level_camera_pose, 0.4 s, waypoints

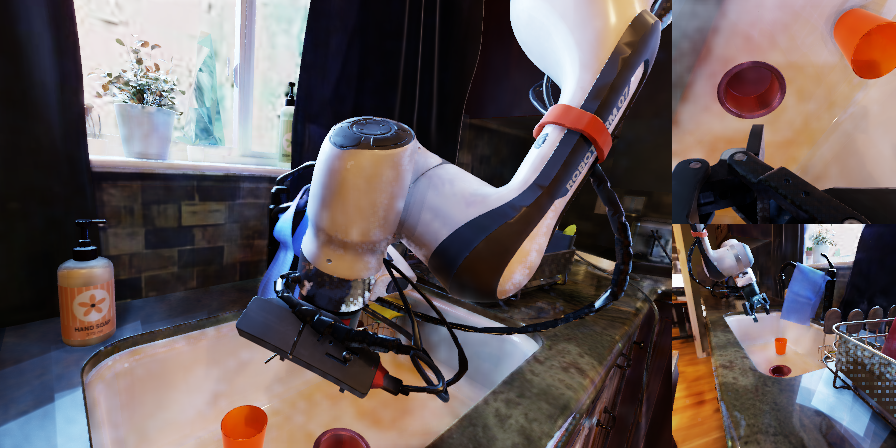R -8 285 410, -10 92 37, -92 -23 31, 88. Camera 516, 1 18 98, 100 -8 0
R498571352490592537408477531088

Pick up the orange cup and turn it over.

R480586360497590543402490514088
